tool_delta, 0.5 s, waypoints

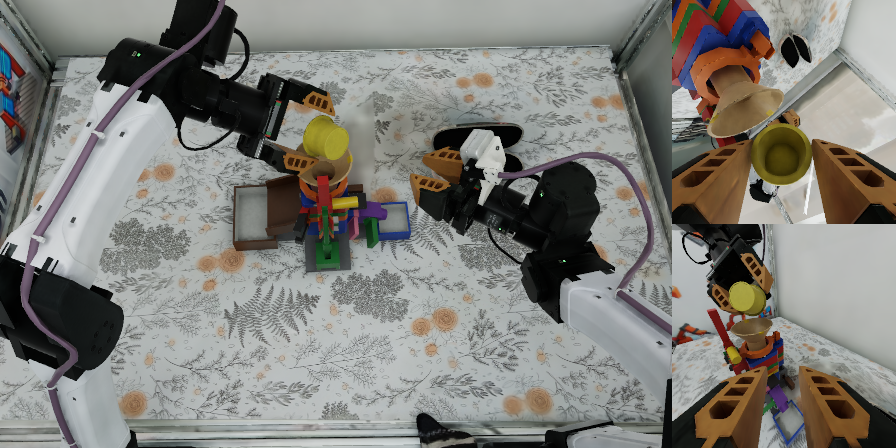R 113 621 362, -82 11 56, 57 4 82, 29. L -29 572 387, 83 56 2, 36 -56 74, 54. Camera 845, -1 91 42, 100 1 0

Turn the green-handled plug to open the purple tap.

R500500500500500500501 L502497503499493496489
